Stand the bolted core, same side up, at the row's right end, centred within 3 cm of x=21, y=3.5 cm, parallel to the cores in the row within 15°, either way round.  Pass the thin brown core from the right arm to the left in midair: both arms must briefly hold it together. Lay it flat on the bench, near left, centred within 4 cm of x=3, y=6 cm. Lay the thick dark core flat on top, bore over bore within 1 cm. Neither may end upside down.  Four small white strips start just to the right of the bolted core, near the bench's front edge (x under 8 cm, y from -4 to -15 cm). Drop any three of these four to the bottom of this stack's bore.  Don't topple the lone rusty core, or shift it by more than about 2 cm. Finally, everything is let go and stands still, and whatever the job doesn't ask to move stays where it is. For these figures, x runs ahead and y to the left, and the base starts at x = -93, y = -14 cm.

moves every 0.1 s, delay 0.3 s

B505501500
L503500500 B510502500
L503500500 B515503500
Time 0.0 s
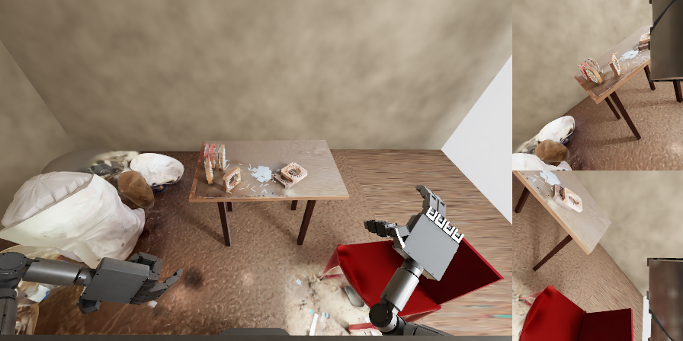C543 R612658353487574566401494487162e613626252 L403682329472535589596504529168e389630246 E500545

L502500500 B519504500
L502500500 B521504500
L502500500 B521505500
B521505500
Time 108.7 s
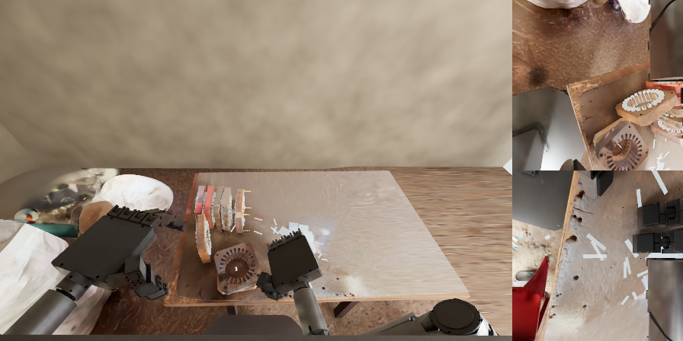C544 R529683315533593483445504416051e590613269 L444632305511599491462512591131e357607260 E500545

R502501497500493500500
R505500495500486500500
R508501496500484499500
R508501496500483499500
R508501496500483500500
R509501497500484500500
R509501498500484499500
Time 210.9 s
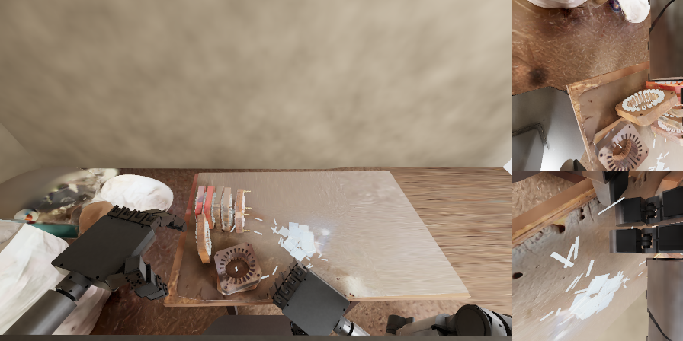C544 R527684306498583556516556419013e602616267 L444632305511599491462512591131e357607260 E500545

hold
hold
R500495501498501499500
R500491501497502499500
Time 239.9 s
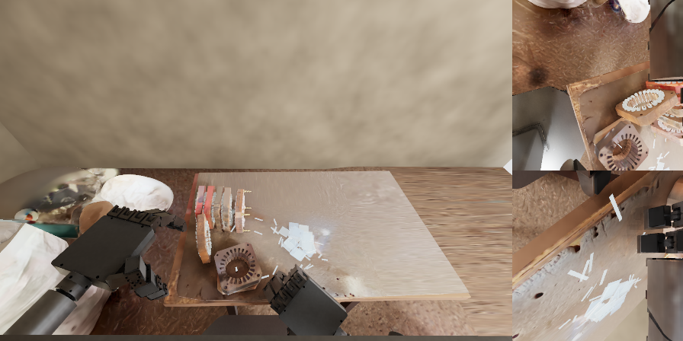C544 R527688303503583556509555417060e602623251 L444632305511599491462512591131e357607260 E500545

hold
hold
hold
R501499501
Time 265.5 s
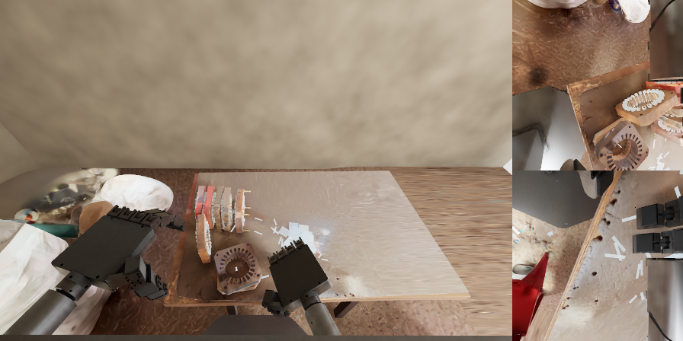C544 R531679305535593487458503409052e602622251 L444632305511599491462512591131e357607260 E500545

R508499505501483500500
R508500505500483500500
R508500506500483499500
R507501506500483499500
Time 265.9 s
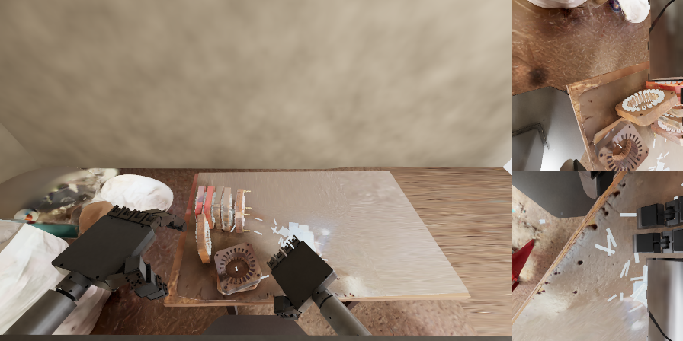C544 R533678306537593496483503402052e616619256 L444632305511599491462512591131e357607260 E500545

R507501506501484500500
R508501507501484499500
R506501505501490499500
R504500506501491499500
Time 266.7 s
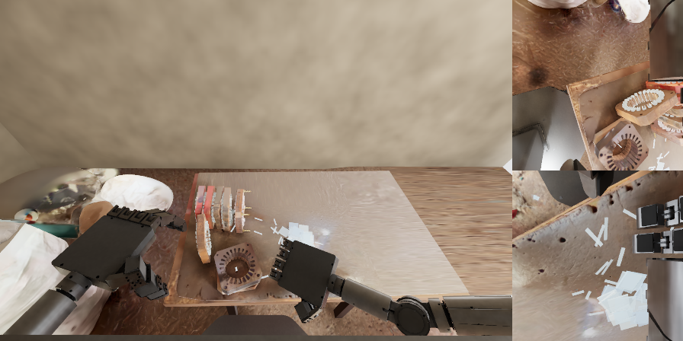C544 R536679307534593511527502404052e633607267 L444632305511599491462512591131e357607260 E500545

R499503501
R499503500
R499503500
R499502500
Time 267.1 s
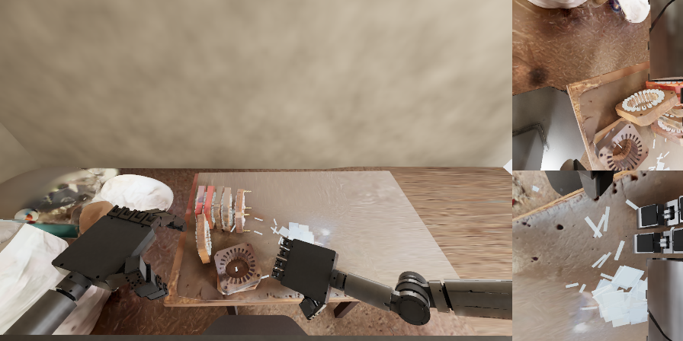C544 R538680309535593514532503405052e634603271 L444632305511599491462512591131e357607260 E500545

R499502501
R499502501
R499502500
R499502500
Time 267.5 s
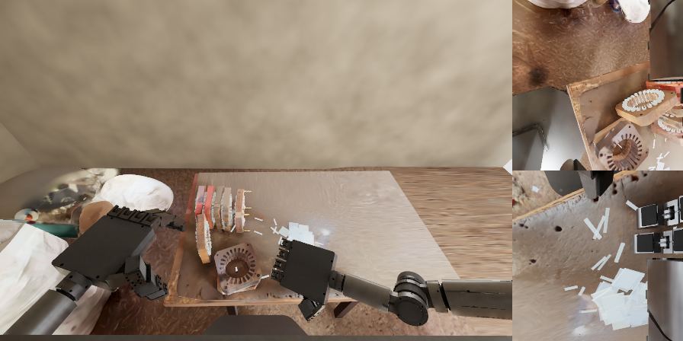C544 R537681309535593514532503405052e633603271 L444632305511599491462512591131e357607260 E500545

R499502501
R499502501
hold
R499501500
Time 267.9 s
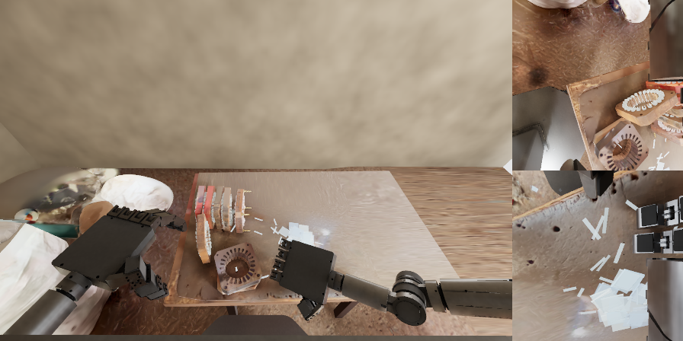C544 R537682310535593514532503405052e633603272 L444632305511599491462512591131e357607260 E500545

R499502500
R499502500
hold
hold
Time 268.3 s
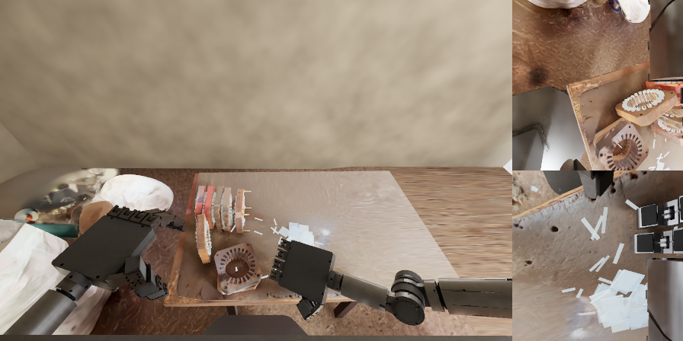C544 R537682310535593514532503405052e632603272 L444632305511599491462512591131e357607260 E500545

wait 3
R499501494500506500500
R498501489500512500500
R497503486497510501500
R497502487498509501500
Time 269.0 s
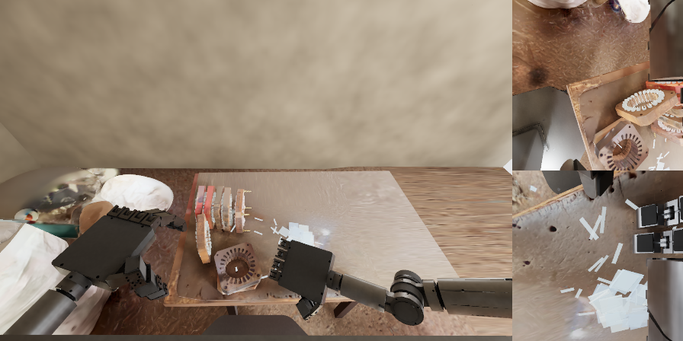C544 R537682311535592515531504405052e632605271 L444632305511599491462512591131e357607261 E500545

R497499490500510500500
R496501487499509500500
R496501489499509501500
R497500490499509501500
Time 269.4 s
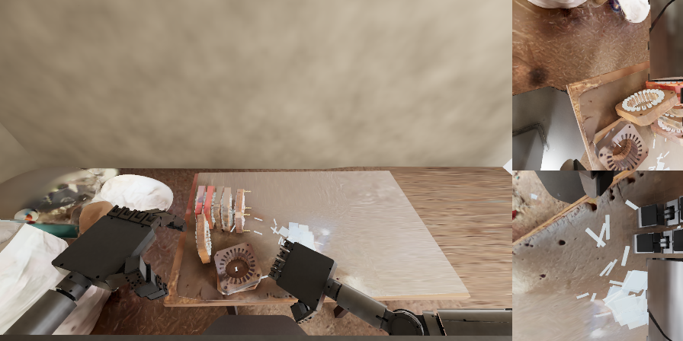C544 R536682307537592510516504401052e629612261 L444632305511599491462512591131e357607261 E500545

R497500491499508500500
R497501492499507500500
R497500492500506501500
R497500493500506501500
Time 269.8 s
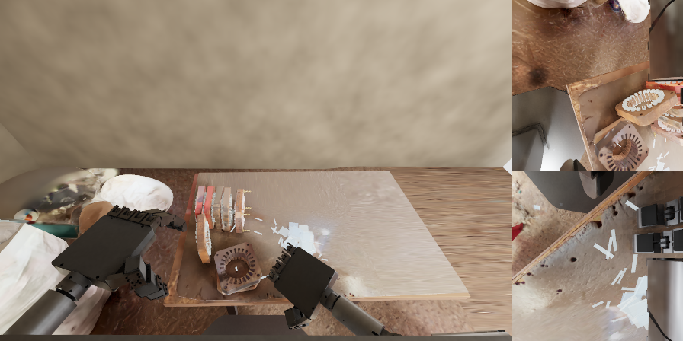C544 R535682303538592505503504400052e625617256 L444632305511599491462512591131e357607260 E500545

R498501495500506500500
R499502495500505500500
R499501495499504500500
R499500496499504500500
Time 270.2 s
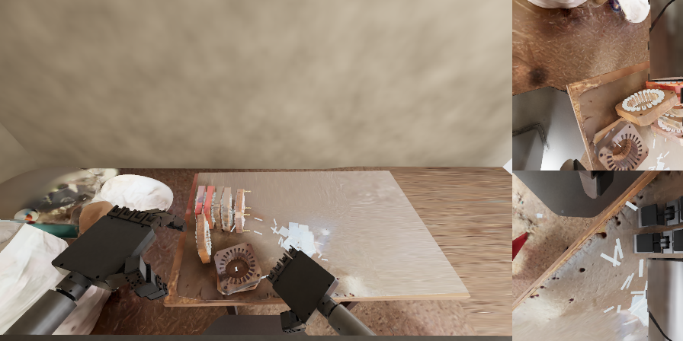C544 R534682301537593501493504400052e621619252 L444632305511599491462512591131e357607260 E500545

R498500497
R498500497500501500500
R500500497
R500501497
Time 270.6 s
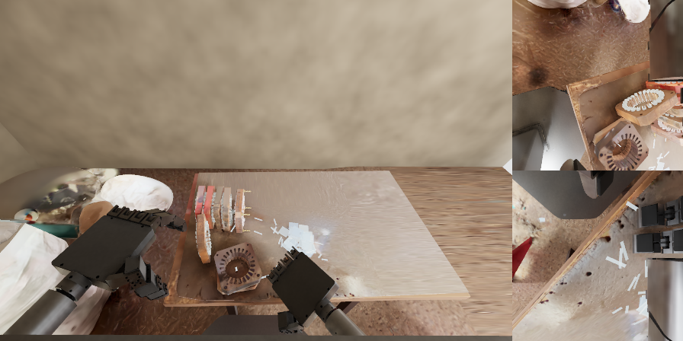C544 R533682299538593498487503401052e618621249 L444632305511599491462512591131e357607260 E500545

R500501497500501500500
R499500497
R499500497
R500500498500501500500
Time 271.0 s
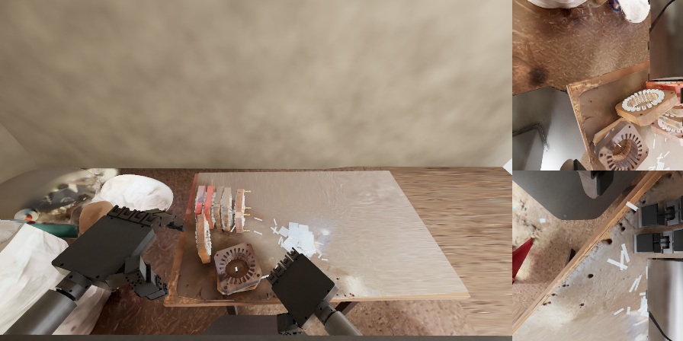C544 R533682298537593498486503401052e617621249 L444632305511599491462512591131e357607260 E500545

R500500497
R499500497
R499500497
R500500498500501500500
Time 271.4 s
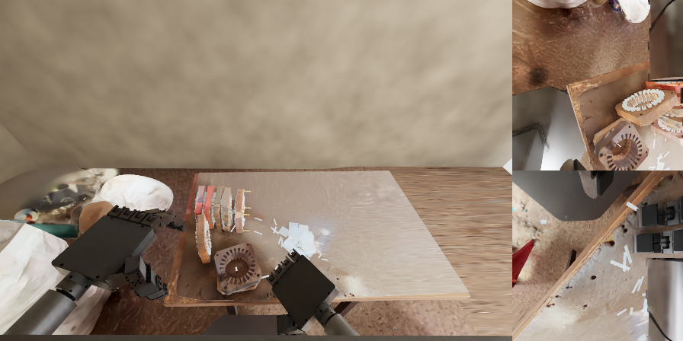C544 R533682297537593497484503401052e617622248 L444632305511599491462512591131e357607260 E500545

R500501498
hold
hold
hold
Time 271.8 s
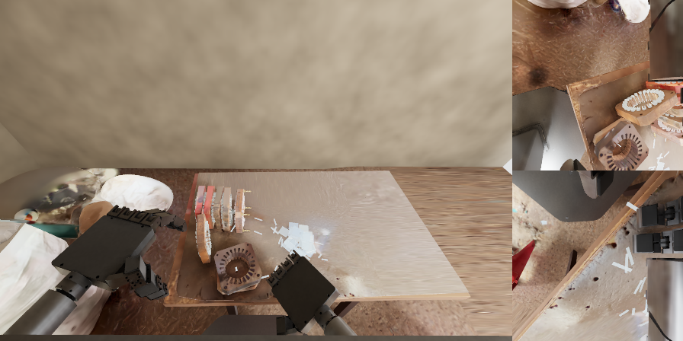C544 R533682297538593497483504401052e616622247 L444632305511599491462512591131e357607260 E500545

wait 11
R500497501
R500495501
R500492500
R500488500
R497495503505496503500
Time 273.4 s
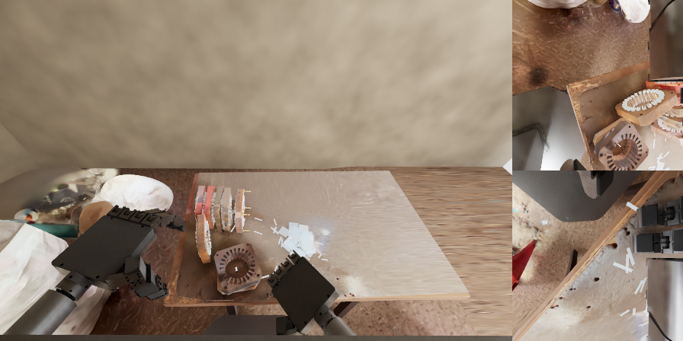C544 R533682296538593497483503401052e616622247 L444632305511599491462512591131e357607260 E500545

R495503506511493506500
R498507507513492505505
R498506507513492505505
R497505507513491505500
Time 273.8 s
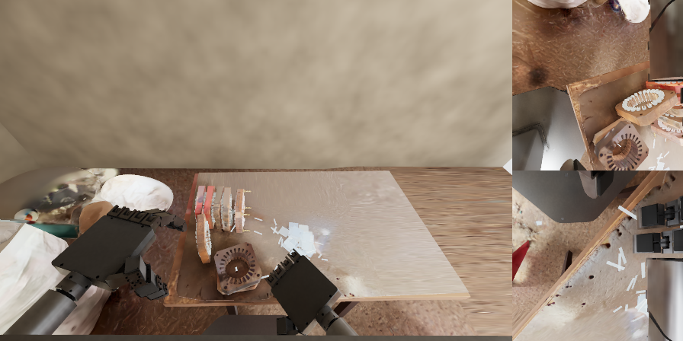C544 R531679296534594502486507401052e618621247 L444632305511599491462512591131e357607261 E500545

R497505508513491505500
R497505505513492505505
R497505501513492505505
R496506499513492505500
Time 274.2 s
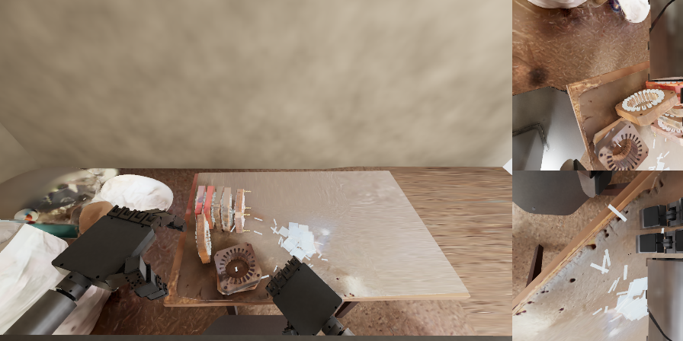C544 R530682299524594524497525403058e620620251 L444632305511599491462512591131e357607260 E500545

R496506500513492505500
R495506499513491506505
R495506498512491506505
R497504499507495503500
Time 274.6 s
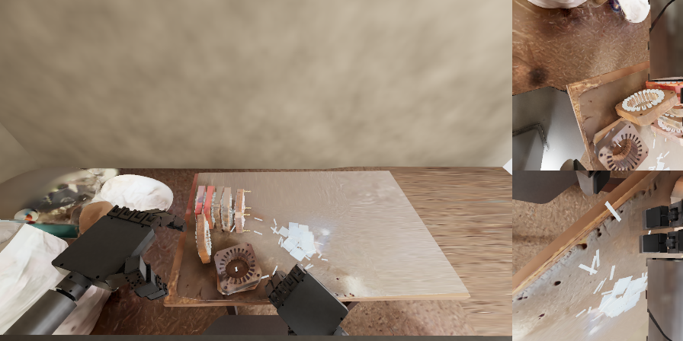C544 R529684300512589543505543410063e616620253 L444632305511599491462512591131e357607260 E500545

R499504500
R499505501
R499506501
R500505501
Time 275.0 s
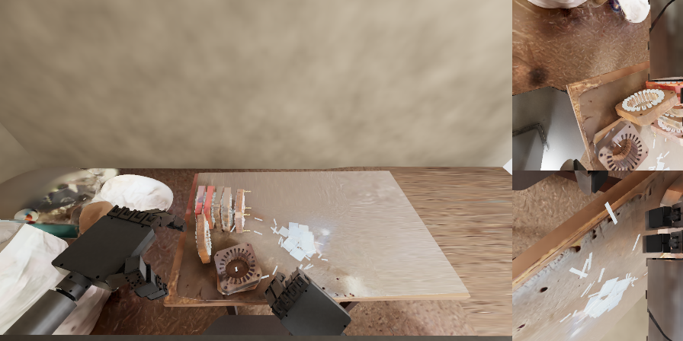C544 R527686300502583556510555417069e607622251 L444632305511599491462512591131e357607260 E500545

R500502502
R500501504
R500500504
R500500504
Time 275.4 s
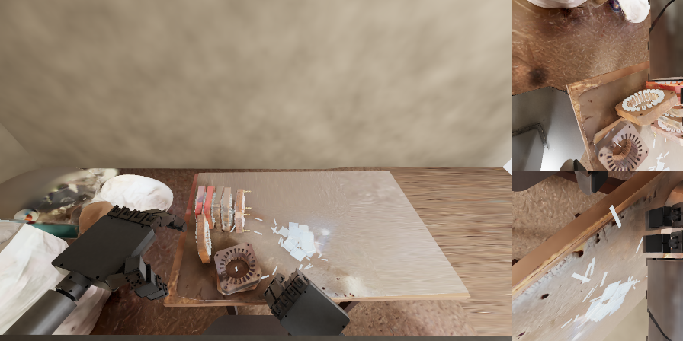C544 R527688300502583556510555417069e604623250 L444632305511599491462512591131e357607260 E500545

R500500503
R500500503
R500500503
R500501502
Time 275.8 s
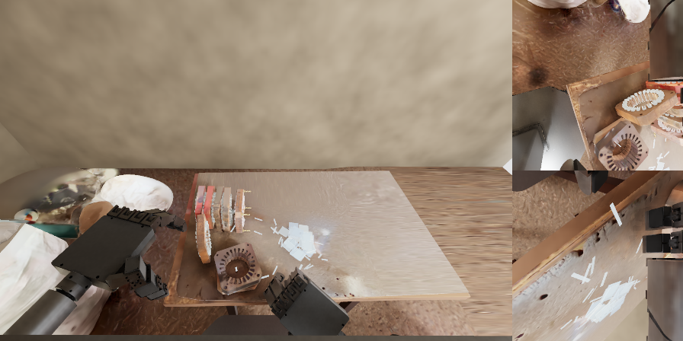C544 R527688301502583556510555417069e604623250 L444632305511599491462512591131e357607260 E500545

R500501502500500500490
R500500502501500500490
R500500502501500500495
R500500502
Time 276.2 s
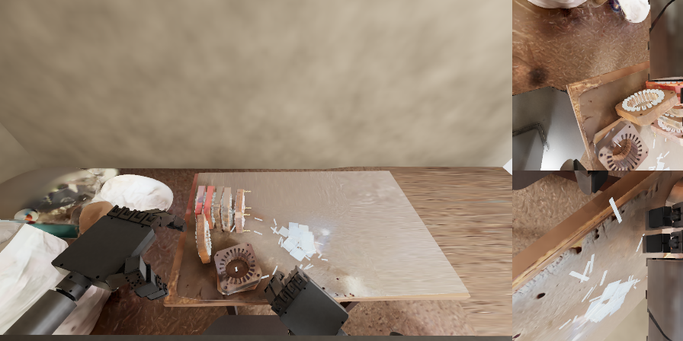C544 R527688302502583556510555417067e603623250 L444632305511599491462512591131e357607260 E500545

R500500503
R500500503
hold
R501500501500500499487
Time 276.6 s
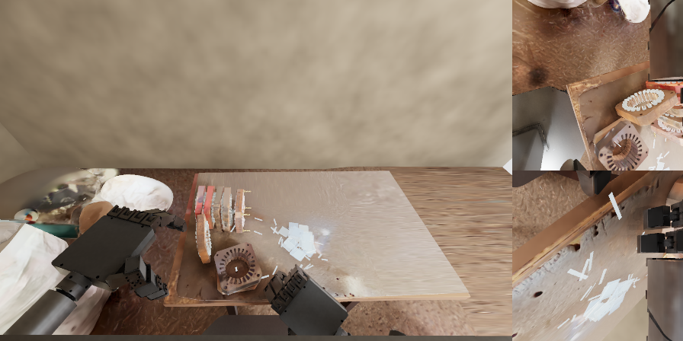C544 R527688303502583556510556418060e602623250 L444632305511599491462512591131e357607260 E500545

R501500502500500499487
R501500502500500500495
hold
hold
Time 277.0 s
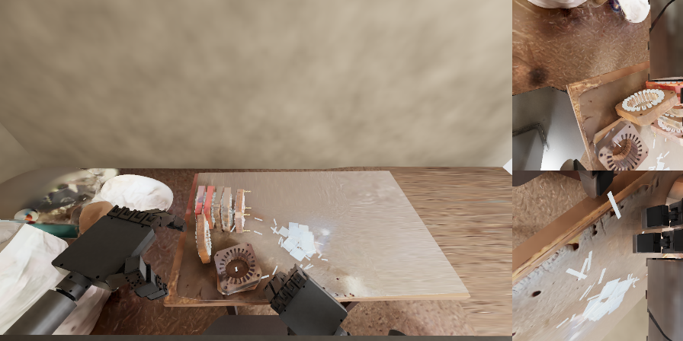C544 R527688304502583556510556418051e602623250 L444632305511599491462512591131e357607260 E500545

hold
hold
R500499500
R500498500
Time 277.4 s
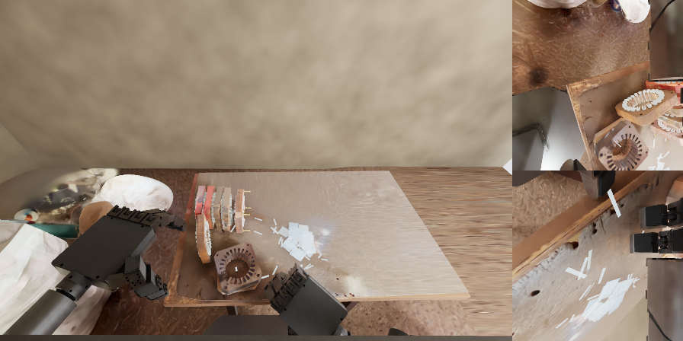C544 R527688304502583556510556418048e603622251 L444632305511599491462512591131e357607260 E500545

R500498501
R501497501
R501498501
hold
hold
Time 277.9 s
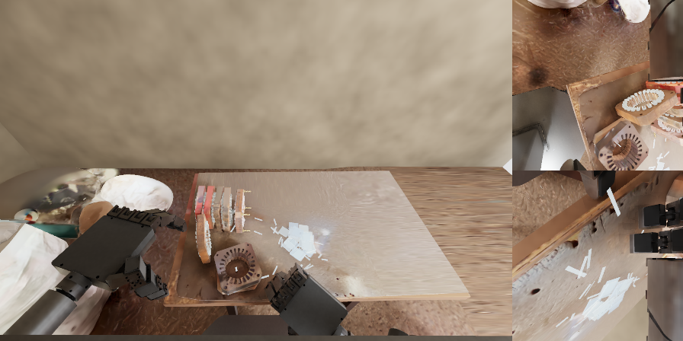C544 R527688304502583556510556418048e603622251 L444632305511599491462512591131e357607260 E500545

hold
R499498500
R498497500
R499496500
R500496500
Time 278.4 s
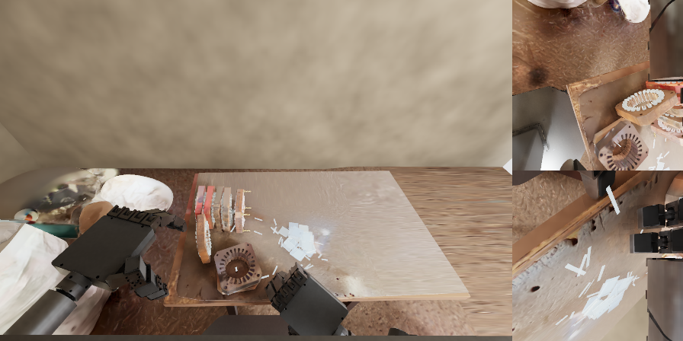C544 R527687304502583556510556418048e604622252 L444632305511599491462512591131e357607260 E500545

R501498500499500500490
R501499500500500500490
R501498499500500500488
R500498499500500500491
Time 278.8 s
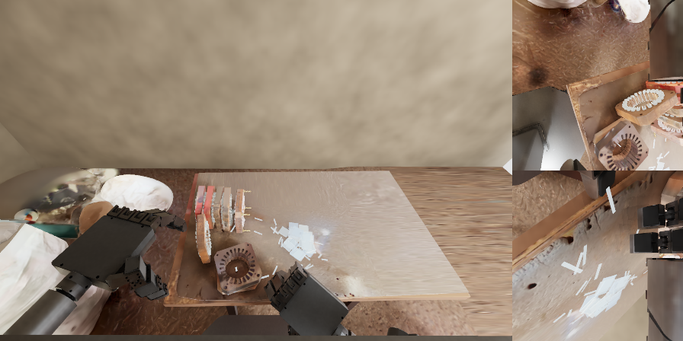C544 R527686304502583556510556417045e606622253 L444632305511599491462512591131e357607260 E500545

R501498501500500500490
R501498502500500500493
R501497503
R500496503
